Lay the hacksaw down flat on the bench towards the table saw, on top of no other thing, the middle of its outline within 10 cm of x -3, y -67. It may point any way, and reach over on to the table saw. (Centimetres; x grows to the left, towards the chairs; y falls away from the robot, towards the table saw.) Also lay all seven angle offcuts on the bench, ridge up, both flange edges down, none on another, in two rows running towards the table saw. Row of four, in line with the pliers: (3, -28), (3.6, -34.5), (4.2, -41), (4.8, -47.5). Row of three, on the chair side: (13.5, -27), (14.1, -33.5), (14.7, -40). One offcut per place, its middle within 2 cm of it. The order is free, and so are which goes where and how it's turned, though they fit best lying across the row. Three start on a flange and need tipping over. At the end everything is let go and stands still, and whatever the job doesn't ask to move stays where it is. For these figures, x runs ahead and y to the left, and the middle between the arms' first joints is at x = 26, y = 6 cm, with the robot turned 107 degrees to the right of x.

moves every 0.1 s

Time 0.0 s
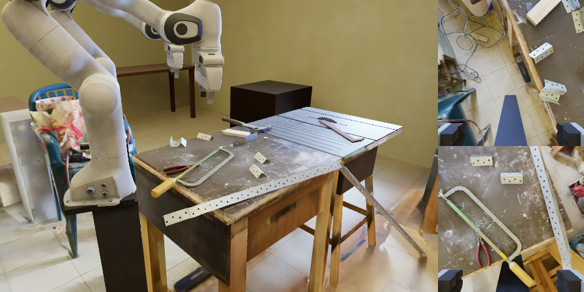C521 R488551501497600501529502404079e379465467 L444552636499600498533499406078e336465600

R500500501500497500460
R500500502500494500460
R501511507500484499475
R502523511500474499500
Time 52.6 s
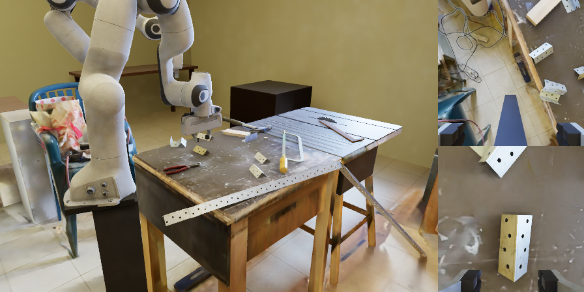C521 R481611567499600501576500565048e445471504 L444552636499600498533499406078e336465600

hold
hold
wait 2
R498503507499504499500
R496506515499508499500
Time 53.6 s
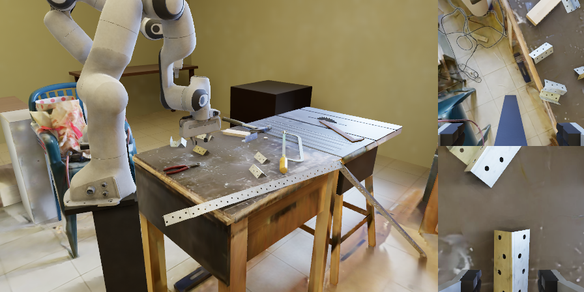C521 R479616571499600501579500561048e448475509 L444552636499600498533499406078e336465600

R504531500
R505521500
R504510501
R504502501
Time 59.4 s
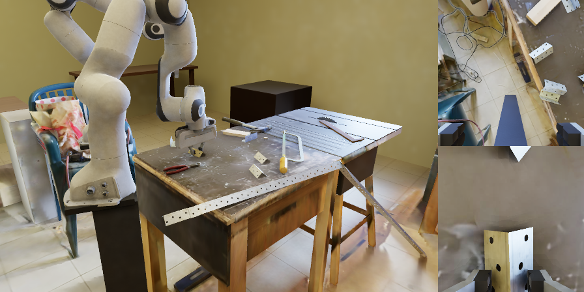C521 R475625565501600502577498564029e450478513 L444552636499600498533499406078e336465600

R495508492498497502500
R495508493498497502500
R495508493498497502500
R500500500500500500500
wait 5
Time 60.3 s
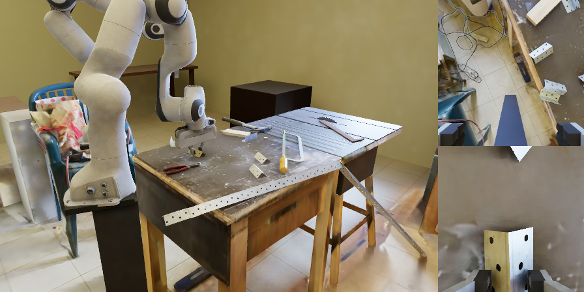C521 R475625565502600502577497564029e450478513 L444552636499600498533499406078e336465600

hold
hold
hold
hold
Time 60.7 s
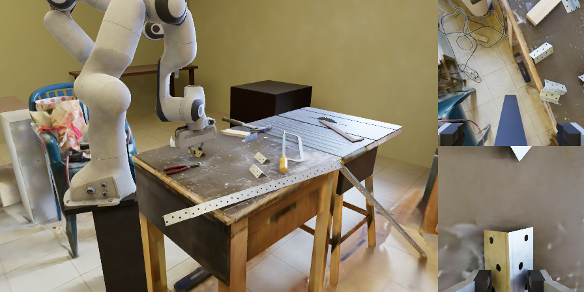C521 R475625565502600502577497564029e450478513 L444552636499600498533499406078e336465600

R500492500 L504500498500503500470
R500485500 L508500496500506500470
R500465500 L522510490500517500485
R499447501 L537519483500527499507
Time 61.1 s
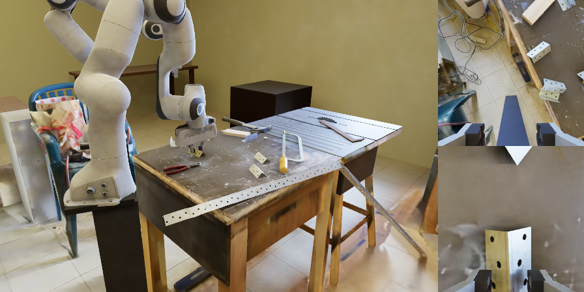C521 R475622565501600502577498563029e448476511 L446552635499600499525499403047e338464601

R502439497 L551541478501536499500
R505438491 L560561475501540501500
R517446472499502499540 L564577475501542502500
R527455457499504499540 L566585476501543503500
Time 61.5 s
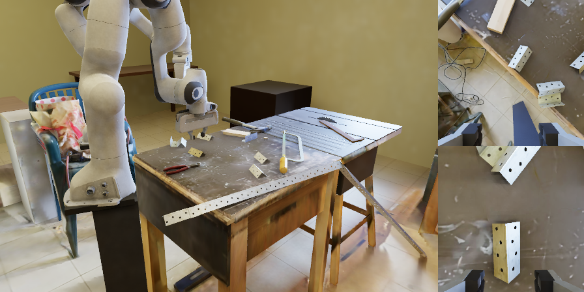C521 R477606563500600503578498562053e438467500 L459566627503600500486500401048e354460608

R538458442499506499536 L567587477501543503500
R545459434498507499515 L567587478501542503500
R547457431498508499505 L558586483501534502500
R547455432498508499500 L548586487500526502500
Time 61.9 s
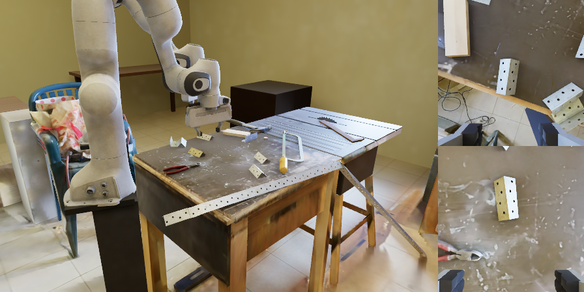C521 R491595544500600502583499555076e429462491 L473590620501600500449500414048e386461612

R547454433499508499500 L533578493500516501500
R547454433499508500500 L522570497500509501500
R548454433499508500500 L515548499500505500500
R550455435499508500500 L512529500
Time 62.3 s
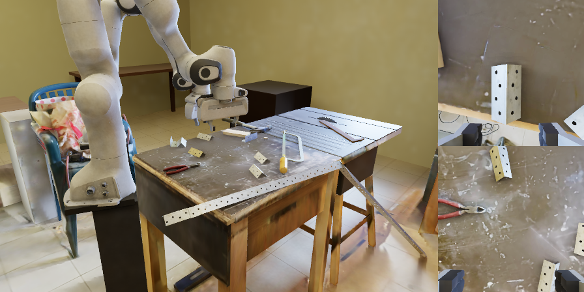C521 R503584525500600501587499548076e420459485 L477608619499600499441499419048e406469613

R552455436499508501500 L511513500
R553456437499508501500 L510504500
R547461444499507501500 L509501500
R542466451498506501500 L508502499
